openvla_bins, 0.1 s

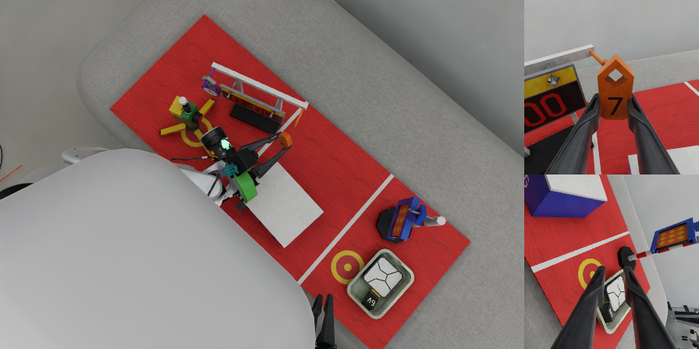R 97 205 644, 27 -81 52, 65 -24 -72, 18. L 31 -52 681, 82 -54 18, 56 83 -5, 23. Camera 795, 0 -15 -99

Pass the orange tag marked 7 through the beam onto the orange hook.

128 128 128 128 128 128 115 131 127 129 121 138 110 0
